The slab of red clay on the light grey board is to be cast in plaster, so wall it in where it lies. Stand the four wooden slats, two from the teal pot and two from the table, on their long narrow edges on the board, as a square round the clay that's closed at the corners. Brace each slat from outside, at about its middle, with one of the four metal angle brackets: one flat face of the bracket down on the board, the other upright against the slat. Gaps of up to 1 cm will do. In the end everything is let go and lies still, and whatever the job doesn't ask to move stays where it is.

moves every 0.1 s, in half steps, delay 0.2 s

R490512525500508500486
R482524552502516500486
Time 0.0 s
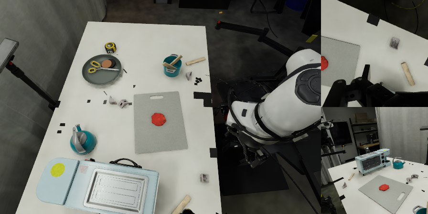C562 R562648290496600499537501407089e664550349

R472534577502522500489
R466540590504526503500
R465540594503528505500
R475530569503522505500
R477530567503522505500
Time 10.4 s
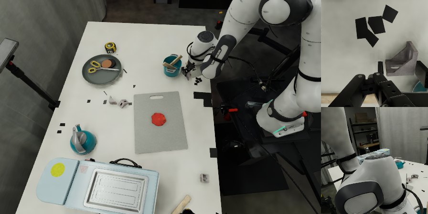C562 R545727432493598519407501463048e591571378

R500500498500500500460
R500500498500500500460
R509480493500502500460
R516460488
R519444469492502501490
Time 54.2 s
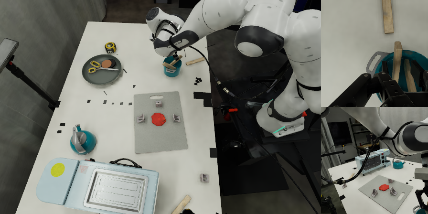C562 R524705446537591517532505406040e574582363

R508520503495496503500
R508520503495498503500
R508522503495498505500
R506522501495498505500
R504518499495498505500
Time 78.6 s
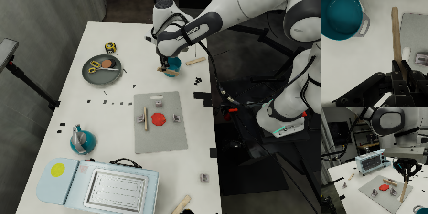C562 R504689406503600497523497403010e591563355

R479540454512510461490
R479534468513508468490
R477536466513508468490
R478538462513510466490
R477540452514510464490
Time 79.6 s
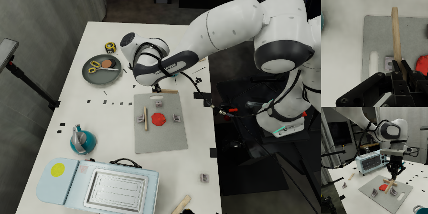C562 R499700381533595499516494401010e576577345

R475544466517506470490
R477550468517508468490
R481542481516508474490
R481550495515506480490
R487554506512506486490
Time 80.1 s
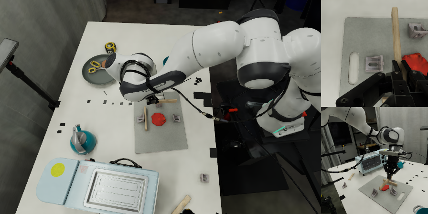C562 R496706367549587502513495401010e567591342

R492554515512506488490
R495554517510506489490
R497542518509506491490
R500538516507506493490
R500532514507506493490
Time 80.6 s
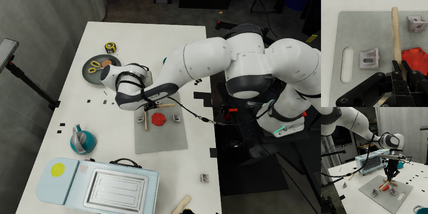C562 R494714365553584504512497401010e563601342

R500530512507506495490
R500532512507506495490
R500532510507506495490
R498534512507506495490
R498536512507506497490
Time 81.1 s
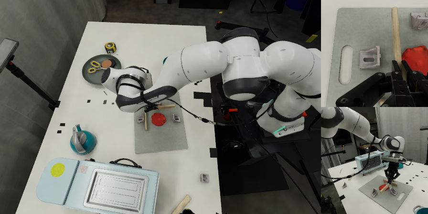C562 R495718366554584504512497401010e561605342

R496532512507506497490
R496526512507506497490
R494522511507506497490
R494518511506506499490
R496518512507506497490
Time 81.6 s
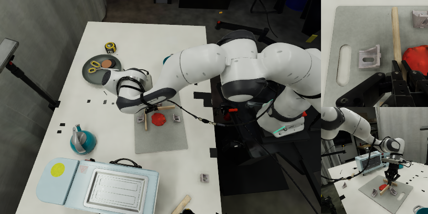C562 R495720366555583504513497401010e561607342

R496516510507506497490
R498516510507504497490
R501510508505502497490
R503502507
R503496505
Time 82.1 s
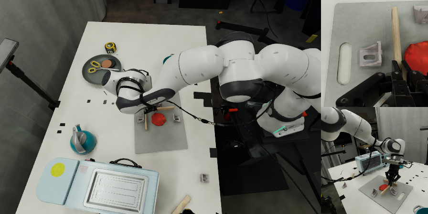C562 R494723366555583504510498401010e560609343

R502492502
R502492500
R502496498
R504498499
R504498499
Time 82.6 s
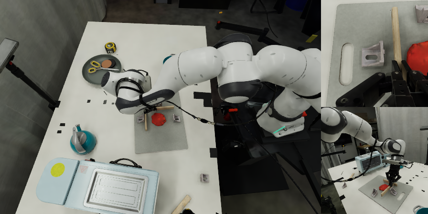C562 R494723367556583505510500401010e560611344

R504498501
R504498501
R504498501
R504498501
R504498501
R504498501
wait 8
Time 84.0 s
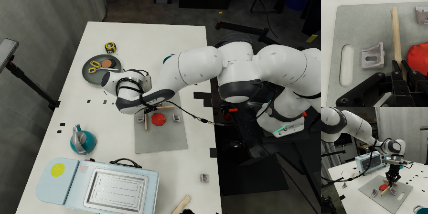C562 R494722367556582505510500400010e560611344

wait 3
R494506501
R491510503502500502490
R485514506
R480518509504500503490
R480518509
R478522513
R474526514506500503490
R474526514
R474528514
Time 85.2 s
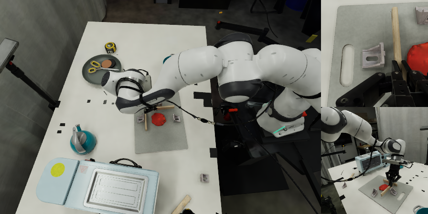C562 R494722368556583505510500400010e560611344

R475528514
R476526512
R478524513
R482518509
R487516506
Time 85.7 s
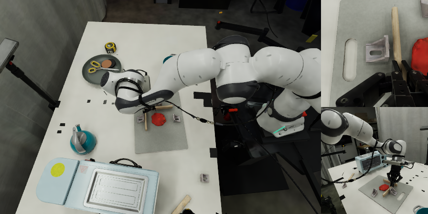C562 R492725369555583506510501401010e559614345

R490512502
R491510503
R491510503
R490508502
R486504502
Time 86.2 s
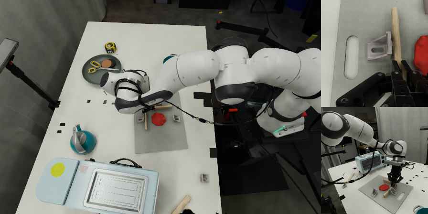C562 R491726370555583507510501401010e559616345

R486504502
R488504502
R490504500
R494504501
R496504499
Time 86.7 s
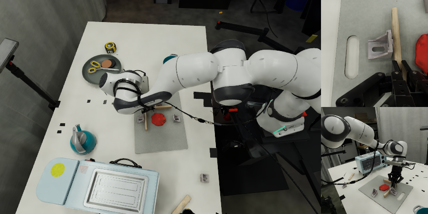C562 R491726370556582507510502400010e559619346

R496504499
R496504499
R496504499500500502529
R498504500500500502529
R498504500500500500527
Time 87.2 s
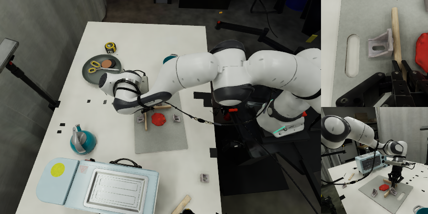C562 R490726370556583507510502400010e559620346

R500498498500500500518
R500482498500500500509
R502470498
R507450497
R511430496
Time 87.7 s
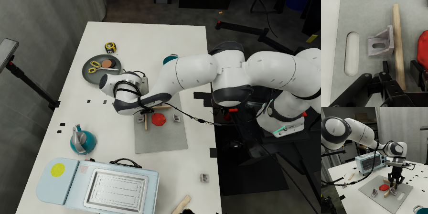C562 R490728370555583508510503401039e558620346

R518404501498500500500
R529384507498500500500
R551370526495496503520
R566364543495494507520
R584368562492490513517
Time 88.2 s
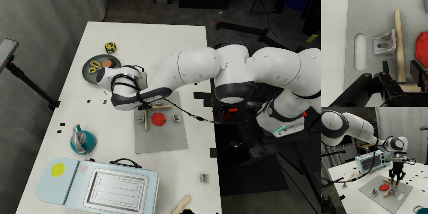C562 R487720372553585508509504400039e559615346

R600374570490488515507
R614386576487486516500
R622396576485486516500
R617418565486484514500
R609436555488486510500
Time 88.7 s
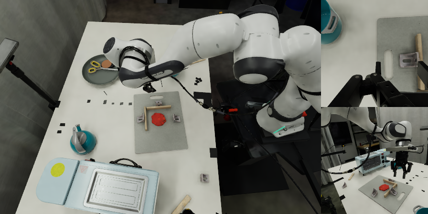C562 R494697389543590510512505401058e569589347

R600450548488486510500
R577468524491488507500
R572476529491486507500
R571480537491486507500
R575480552491484507500
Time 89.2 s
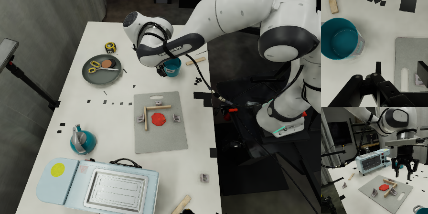C562 R506687403537592509516503401058e580573350

R565482538491488505500
R565488540493488505500
R566494543493486505500
R571500552493484505500
R562500534493488503500
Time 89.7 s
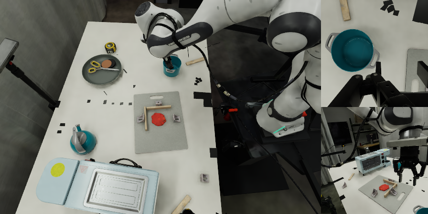C562 R514685414534594509520502402058e585568354

R561506536493488503500
R561514538493486503500
R566520547494486501500
R556514533494488501500
R555522537494488501500e521488523
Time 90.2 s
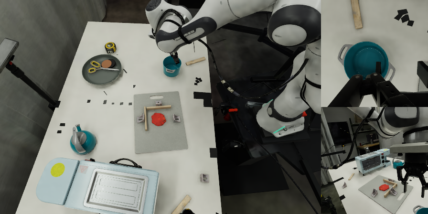C562 R523688426532594510524502403058e587567357

R553532539496486501500
R555542547496486499500
R546536531496488499500
R544544531496488497500
R541550533496488497500
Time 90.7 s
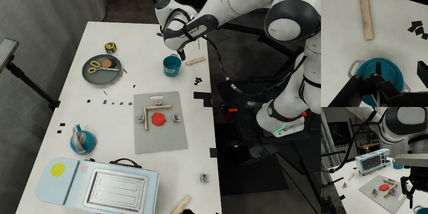C562 R531692435532594511527502404058e587567361

R544558541496486497500
R538546530496488497500
R538550532496488497500
R538554532496488497500
R539562538496488497500
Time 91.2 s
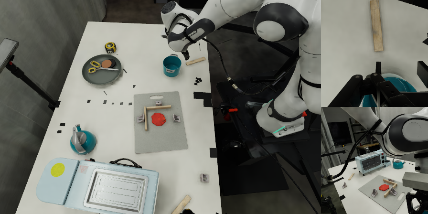C562 R539702445533593512531502405058e584572366

R532550527496490499500
R532556529496490497500
R528560531496490497500
R526558530496490497500
R522560526496492499500
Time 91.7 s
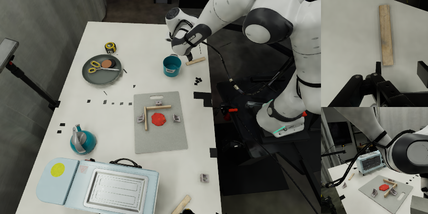C562 R545712453535593514534502406058e580577370

R517556519496492499500
R511546510494494501500
R508538503494494501500
R504532499493496503500
R503528494493496503500
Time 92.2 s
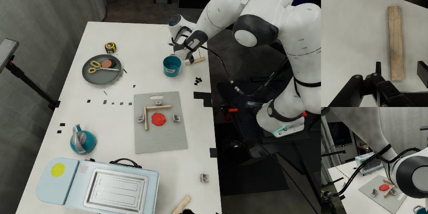C562 R549723458536592516536502407058e577584374

R503524492493496503500
R501516492493496503500
R501516492493496503500
R501516492493498503500
R501518492493498503500
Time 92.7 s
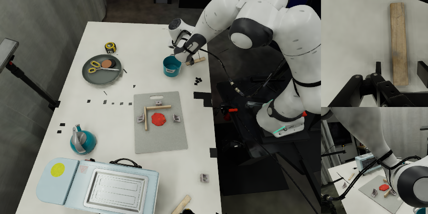C562 R550728459537592516537502407058e576587376

R501516492493498503500
R501512492493498505500
R499508492493498505500
R500504490493498505500
R500502490493498503500
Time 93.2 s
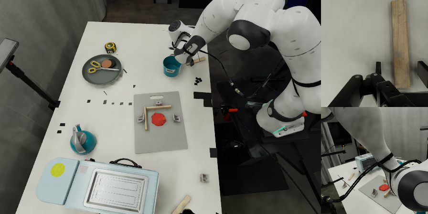C562 R550730459537592516537502407058e575589376

R500500490493498503500
R500500490493498503500
R502500490493498503500
R501498492
R503496494
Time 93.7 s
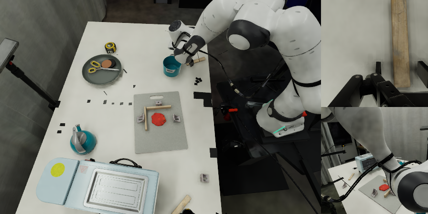C562 R550731458536592515537501407058e575589377

R501494496
R501494496
R499494496
R501494496
R503496496
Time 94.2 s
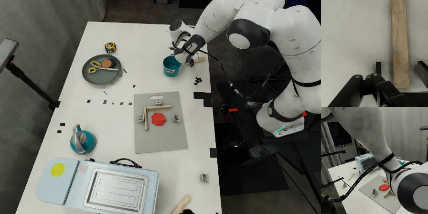C562 R550731458535593514538499408058e575589377

R505498497
R505498495
R505500497
R503500496
hold
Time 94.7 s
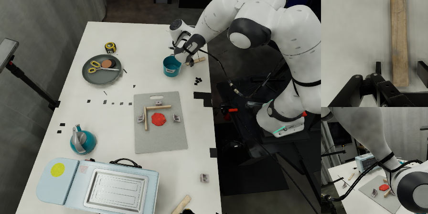C562 R550730458535593514538500407058e576589377

hold
hold
hold
R500500502502500500460
R500500502502500500460
R500500502502500500460
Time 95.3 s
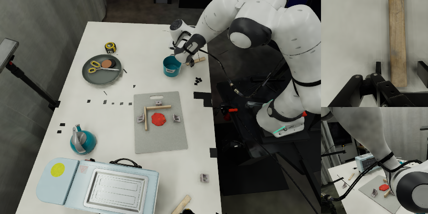C562 R550730457535593513538499407058e576588377

R500498500500500500460
R500498500500500500465
R500498500500500500474
R500500500500500500477
R500500500500500500477
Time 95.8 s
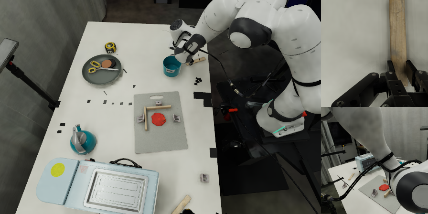C562 R550730458535593514538499407024e576588377

R502476498500500498477
R502450498
R502416490504504501490
R505386483506506503490
R502372464513516506490
R498368449521526511490
R494372436524534516490
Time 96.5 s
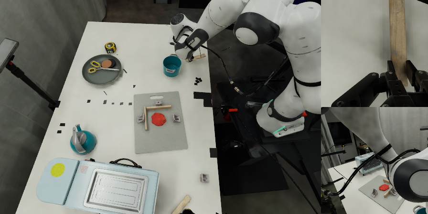C562 R548721458531594515537503407024e579581374

R491380428527538520490
R489390429529542525490
R486396431528542527490
R484404433526544526490
R482408436526544528490
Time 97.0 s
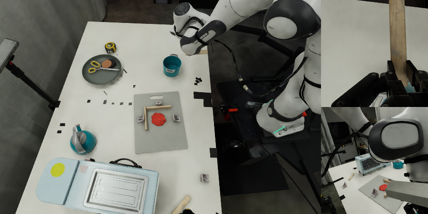C562 R545700449525594523518519403024e589566362

R477416438526544530490
R477420440526546530490
R475430439523546532490
R475434441523546532490
R474442443524546530490
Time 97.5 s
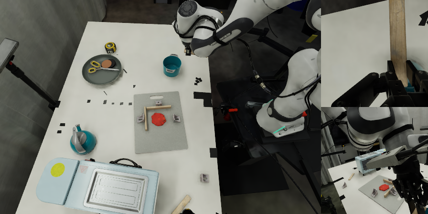C562 R540685437517593533488535407024e603555354

R476446446524546530490
R478452448524546530490
R479458452526546530490
R479466454526546530490
R478472456528546531490
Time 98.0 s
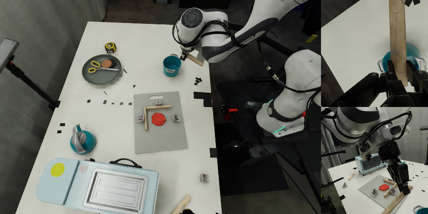C562 R534677422507590543454541421024e616550354

R476480458532544531490
R474486461534544532490
R473494465535542534490
R472500469537540534490
R472508473539538534490
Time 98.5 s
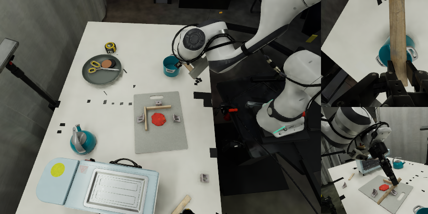C562 R530676411502585553431539440024e619549354

R469514477541536535490
R465522480545534535490
R462526482547530536490
R460530484549528538490
R456530485550526540490
